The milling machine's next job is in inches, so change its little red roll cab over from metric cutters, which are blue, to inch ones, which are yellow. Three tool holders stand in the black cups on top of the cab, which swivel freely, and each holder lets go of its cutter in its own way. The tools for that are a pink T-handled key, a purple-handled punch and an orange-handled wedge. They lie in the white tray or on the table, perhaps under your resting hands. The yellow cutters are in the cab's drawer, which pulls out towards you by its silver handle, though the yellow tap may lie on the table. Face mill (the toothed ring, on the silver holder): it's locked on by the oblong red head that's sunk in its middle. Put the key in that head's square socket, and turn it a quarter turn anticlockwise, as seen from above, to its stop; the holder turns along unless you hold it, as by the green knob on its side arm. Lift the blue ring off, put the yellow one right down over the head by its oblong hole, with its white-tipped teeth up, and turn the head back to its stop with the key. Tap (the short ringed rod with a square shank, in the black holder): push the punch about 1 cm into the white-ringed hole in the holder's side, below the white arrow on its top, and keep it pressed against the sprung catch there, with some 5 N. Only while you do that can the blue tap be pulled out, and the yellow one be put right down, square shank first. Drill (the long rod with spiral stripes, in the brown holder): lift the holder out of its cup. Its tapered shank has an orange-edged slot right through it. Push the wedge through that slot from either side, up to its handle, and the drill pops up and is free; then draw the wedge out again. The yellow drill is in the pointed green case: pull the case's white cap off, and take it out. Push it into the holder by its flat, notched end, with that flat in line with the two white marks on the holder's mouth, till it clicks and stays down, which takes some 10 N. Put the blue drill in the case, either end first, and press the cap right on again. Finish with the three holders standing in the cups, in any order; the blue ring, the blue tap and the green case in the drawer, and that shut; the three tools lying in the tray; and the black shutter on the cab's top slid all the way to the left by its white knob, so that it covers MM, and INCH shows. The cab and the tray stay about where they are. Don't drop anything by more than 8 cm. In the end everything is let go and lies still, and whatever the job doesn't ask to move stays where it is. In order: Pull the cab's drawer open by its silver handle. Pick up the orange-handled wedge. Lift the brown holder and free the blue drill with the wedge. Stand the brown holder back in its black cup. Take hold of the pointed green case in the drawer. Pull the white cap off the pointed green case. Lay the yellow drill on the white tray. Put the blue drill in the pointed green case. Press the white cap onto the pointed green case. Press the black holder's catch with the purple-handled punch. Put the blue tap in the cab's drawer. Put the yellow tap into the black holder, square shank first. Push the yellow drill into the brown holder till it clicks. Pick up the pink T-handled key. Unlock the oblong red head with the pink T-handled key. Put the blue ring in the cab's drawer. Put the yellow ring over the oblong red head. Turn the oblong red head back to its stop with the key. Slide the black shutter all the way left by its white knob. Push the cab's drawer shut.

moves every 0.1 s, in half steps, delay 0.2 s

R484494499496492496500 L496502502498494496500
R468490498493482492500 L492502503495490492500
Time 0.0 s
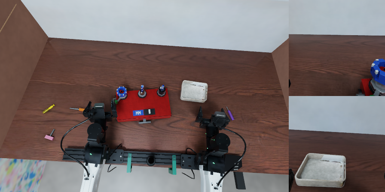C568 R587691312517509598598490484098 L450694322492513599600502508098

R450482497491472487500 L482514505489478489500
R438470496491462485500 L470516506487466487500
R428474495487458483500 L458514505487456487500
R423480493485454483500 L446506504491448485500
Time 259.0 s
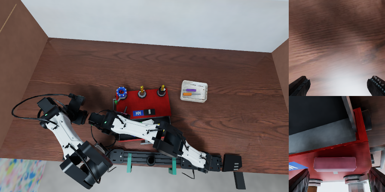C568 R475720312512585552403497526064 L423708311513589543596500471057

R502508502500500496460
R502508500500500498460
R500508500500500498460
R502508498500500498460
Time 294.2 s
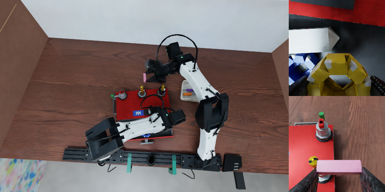C568 R507689355420561500497496600045 L519717296496599515596499528054

L436438534506474494490
L448452525506480496490
L450456527506480496490
L444454532506480498490
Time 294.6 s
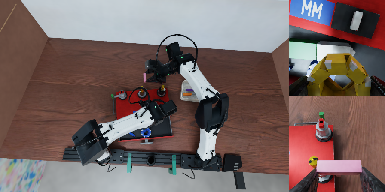C568 R507689355420561500497496600045 L509709301497599516591496540054

L433450540506476498490
L450454533506484498490
L454458539506484498490
L451460549506482500490
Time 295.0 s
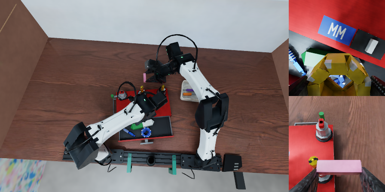C568 R507689355420561500497496600045 L499705306494599515585497552054

L444456560506476498490
L463458549508484497490
L465464552508484497490
L462468563506482500490
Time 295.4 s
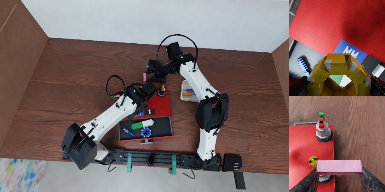C568 R507689355420561500497496600045 L490703313491599513578499563054

L453472575504478502490
L468478558502484502490
L470480558502486502490
L468478568504482502490
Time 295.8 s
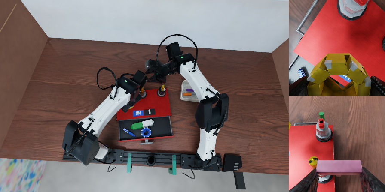C568 R507689355420561500497496600045 L482701322489599512570499572054

L463480581506478502490
L474482560506484502490
L477488552504488502490
L481490551506488502490
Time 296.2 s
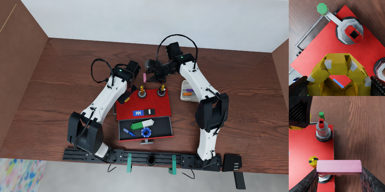C568 R507689355420561500497496600045 L477701332487599510561500579054

L481494551506488502490
L483494545504488502490
L488488537506492502490
L494492528506494502490
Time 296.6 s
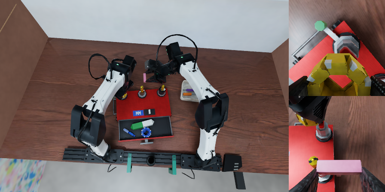C568 R507689355420561500497496600045 L474703337486599508556501583054

L497494520506496502490
L499498518506498502490
L497502514504498502490
L497506510
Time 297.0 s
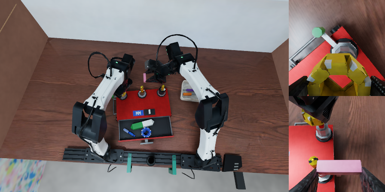C568 R507689355420561500497496600045 L473704339486599508555501584054

L497510508
L496512506502498502490
L496508504
L496504502
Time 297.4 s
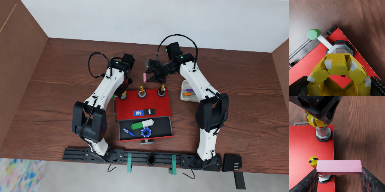C568 R507689355420561500497496600045 L473705340487599509555499584054

L496500502
L496498504
L496498504
L496498504
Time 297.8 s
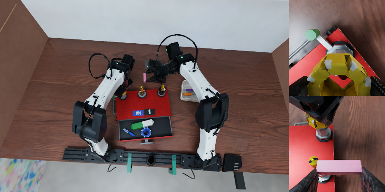C568 R507689355420561500497496600045 L473706340487599509555500584054

L498498504
L498498504
L498498504
L498498504
L498496504
L498496504
L500496502
L500496502
L500496502
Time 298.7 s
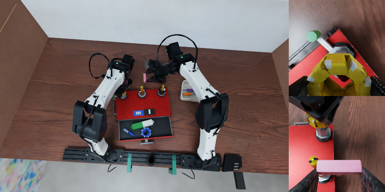C568 R507689355420561500497496600045 L473706340486599509554500584054

L504498502
L508500501
L508502503500502500490
L508506503
L508508503
L508508503
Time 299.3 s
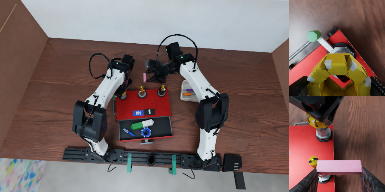C568 R507689355420561500497496600045 L473707340485599508554501584054

L508512499498504500490
L506518496
L506522494
L505524492
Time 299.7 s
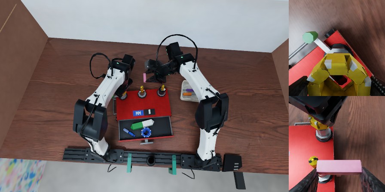C568 R507689355420561500497496600045 L473708342486599509554500584054

L503528490498502500490
L499532488
L499534486496500500490
L501534486
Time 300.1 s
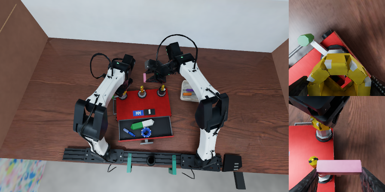C568 R507689355420561500497496600045 L473708342486598512554498584054

L501534486494502500490
L501536484492502501490
L503536484492502501490
L503536484490502501490
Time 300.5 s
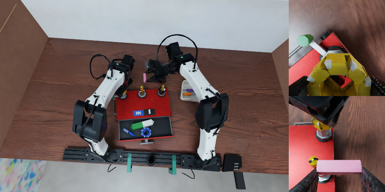C568 R507689355420561500497496600045 L473707343486598513553496584054

L501536484490502501490
L503536484490502501490
L503536484490502501490
L503536484490502501490
L503536484490502501490
L503536484490502501490
L503536484490502501490
L503536484490502501490
L503536484490502501490
L503516492496502498490
L506494498500500498490
L504490496
L502488494498498498490
L503488492
L507490491498500498490
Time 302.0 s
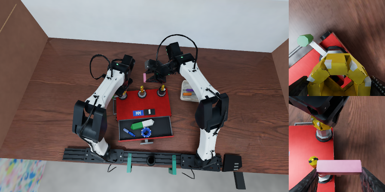C568 R507689355420561500497496600045 L473707343486598513553496585054

L507496491
L507498491
L508498493
L507498489
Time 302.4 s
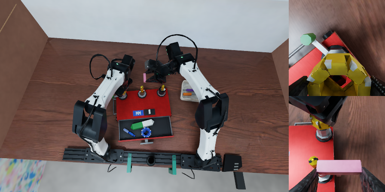C568 R507689355420561500497496600045 L473707342486598512552497585054

L507498489
L507498489
L507498489
L507498489
L505498492
L504498494
L504498494
L504498494
L504498494
L504498496
L502498496
hold
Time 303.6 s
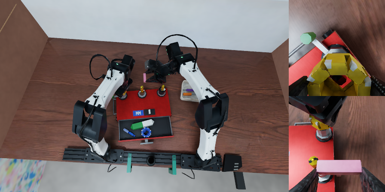C568 R507689355420561500497496600045 L473707342487598512552497585054

hold
hold
hold
hold
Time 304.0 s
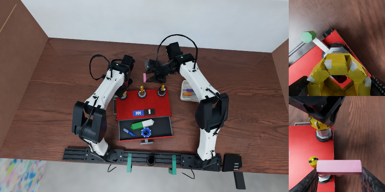C568 R507689355420561500497496600045 L473707341487598512552497585054

L500510498496500500490
L500516498492500503490
L500522498492500503490
L500524500492500503490
L500528500490500503490
L500532498488500505490
L500536500488500505490
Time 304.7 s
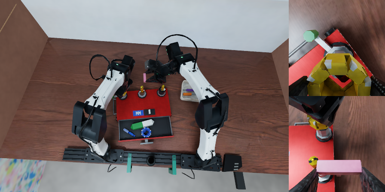C568 R507689355420561500497496600045 L473707341487599511552498585054

L500532500490500503490
L500532500490500503490
L500530500490500503490
L500528500490500503490
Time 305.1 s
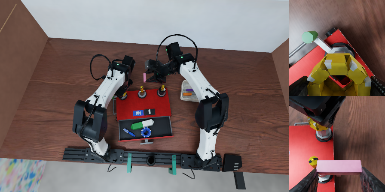C568 R507689355420561500497496600045 L473708340486599509552500585054

L500526502492500503490
L500526502492500503490
L500518502494500502490
L500506502
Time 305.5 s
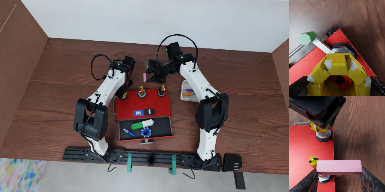C568 R507689355420561500497496600045 L473711340485599506552502585054

hold
hold
hold
hold
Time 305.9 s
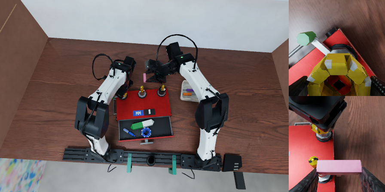C568 R507689355420561500497496600045 L473711341485599506552503585054

hold
hold
hold
L500502500500500500516
L500502500500500500516
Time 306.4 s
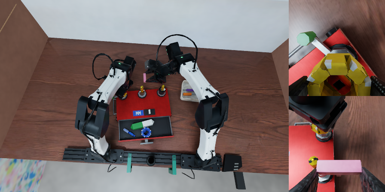C568 R507689355420561500497496600045 L473711341485599505552503585054

L502496500502500500514
L504482502506502498500
L508466503510502495500
L510450505512502495500
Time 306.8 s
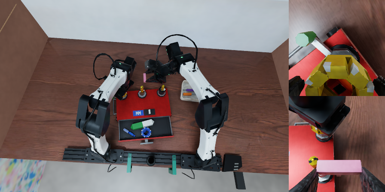C568 R507689355420561500497496600045 L473713340484599503552505585069

L512434507514504495500
L515420511516506495500
L507426508518510495500
L498438504518514495500
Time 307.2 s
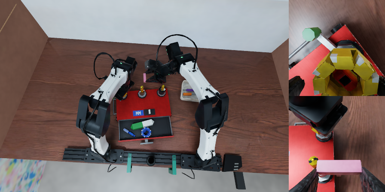C568 R507689355420561500497496600045 L474710339483599501554508584069

L486450499522522497500
L476462494526530498500
L473468490528538498500
L475470492530544498500
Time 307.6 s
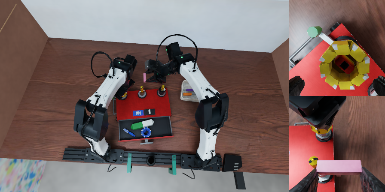C568 R507689355420561500497496600045 L474705338486599509560502580069

L476470496530548498465
L476472494530550498465
L478472495530550498483
L478474495530550500500
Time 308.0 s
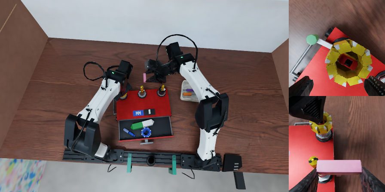C568 R507689355420561500497496600045 L471704336492596525576490564035

L478476497532552502500
L478478495532552502500
R496500502 L480480495530552502500
R492502507 L482480495530552502500
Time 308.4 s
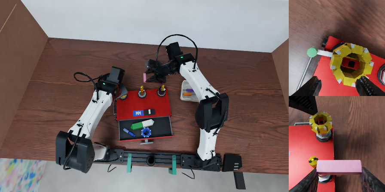C568 R507689355420561500497496600045 L468703336500592540588481543035

R469496510500492500490 L484484495532554504500
R445490516500484500490 L486484495532554504500
R424494501498480500490 L490486495530552502500
R411500484498476500490 L494486496530548502500
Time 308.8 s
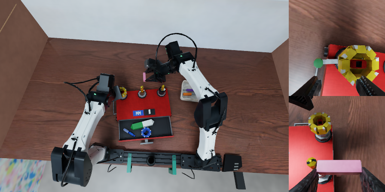C568 R505689356421561497495498600045 L464703336510585551596478519034

R416500475496480500490 L498486496528542502500
R422504469496484500490 L498488496526540500500
R429506459496490500490 L496490498526540500500
R433510452492494499490 L498492498526540500500
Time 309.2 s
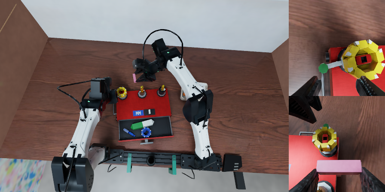C568 R491689353422562487483500599045 L462704335520580556597477499034

R430510446492496499490 L498494496528544500500
R432506444494498500490 L498496496530546500500
R455498457 L502492496526540498500
R480490475498504500490 L504492496530544498500
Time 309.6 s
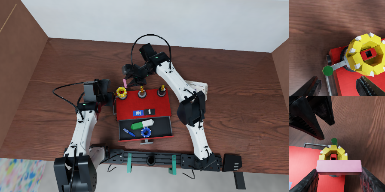C568 R478694346423561481477501597045 L459707335529575559596477481034

R496492494504506502490 L500494498534546498500
R500486504506506504490 L496496496538552498500
R504486504504504500490 L498490498540556499500
R504484502 L500484500544558499500
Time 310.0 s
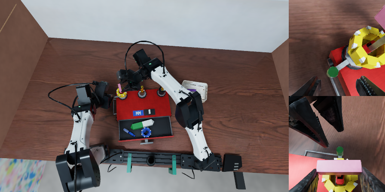C568 R474696343422560481476501597045 L457709335541569560590478463034

R504484502 L498480504548558501500
R504484502 L498478506552558501500
R504484502 L495474510556556502500
R504484502 L497474516553546507500
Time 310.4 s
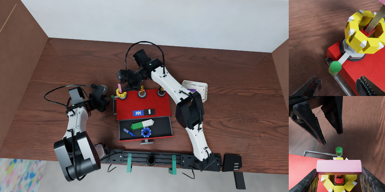C568 R474696343422560481476501597045 L455713334558561554578480440034

R504484500 L501476518547534509500
R502482500 L501476518539524507500
R502482498 L499480518530518506500
R500482498 L495480518526514504500
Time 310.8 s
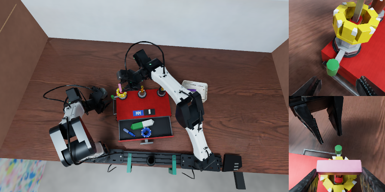C568 R475696343423561482477500597045 L456715334567555550565489425034

R500488498 L497478520524508502500
L501476522520504501500
L505478518516502499500
L505480512510502497500
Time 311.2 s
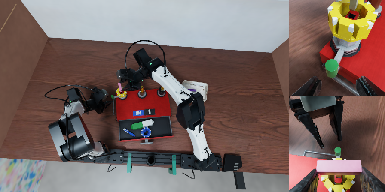C568 R475694343422560483478499598045 L456716335568553551562495422034

L506482506508502497500
L506482506508502497500
L504482506510502497500
L504482506510502497500
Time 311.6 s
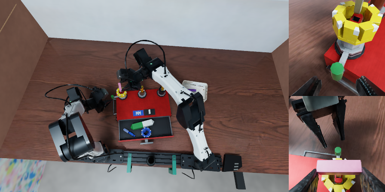C568 R475694343422560483478499598045 L456716336568553551562496422034

L504482506510502497500
L504482504508502497500
L504486502506502498500
L502488502
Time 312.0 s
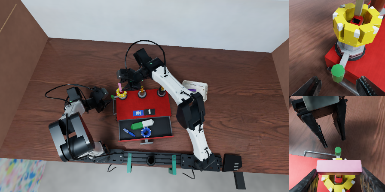C568 R475694343422560483478499598045 L456715336568552552562497422034

L500490502
L500492502
L500496502
hold
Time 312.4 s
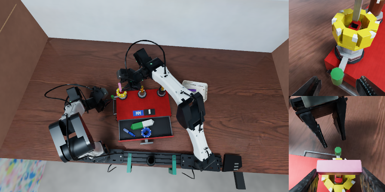C568 R475694343422560483478499598045 L457714336569550552561497421034

hold
hold
R500514500498500500490 L502508502498500502500
R500524502496500498490 L504516502496500504500
R500526500 L508524503
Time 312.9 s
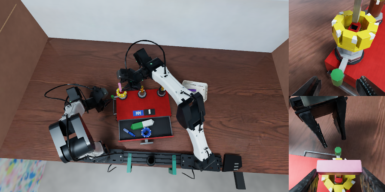C568 R475694343422560483478499598045 L457714337569550552561498421034

R498526500 L512530503494498500500
R498526500 L512536497490498499500
R498526500 L512538495488496497500
R500528500 L510538497488496497500
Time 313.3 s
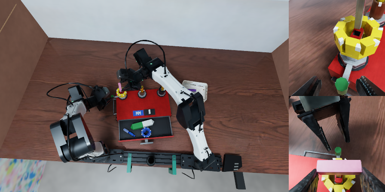C568 R475694343422560483478499598045 L459714339569549553560503420034

R500528500 L510538497488496497500
R500528500494500496490 L506536496486496497500
R498522500 L504534496488496499500
R498518500 L502530498490496501500
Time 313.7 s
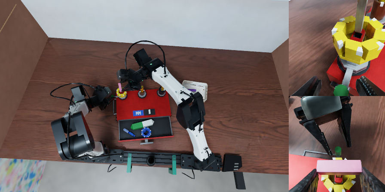C568 R475695343422560483478500598045 L461716340570548554560503420034

R500508500 L500530496490496501500
L499530492488496499500
L497530490488496501500
L497528490488498501500
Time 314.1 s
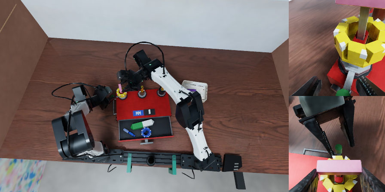C568 R475697343423561481478502597045 L461716341570547554560503420034

L497528492488498501485
L497522492490498501485
L498512494494498500493
L500506496
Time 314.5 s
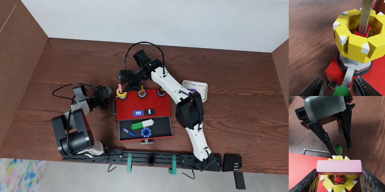C568 R475697343423561481478502597045 L461718341569549553561500421020

L500504498
hold
hold
hold
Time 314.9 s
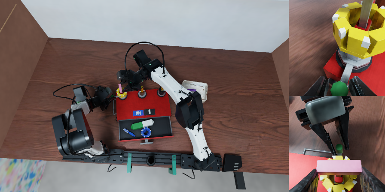C568 R475697343423561481478502598045 L461719340569550553561499421020

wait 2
R500496498 L498492496504498502500
R502496496 L498486494506498502500
R503490490502506502490 L501484490506498502500
R505486486502514502490 L503480492508498503500
R511484483500526500490 L505482490508496503500
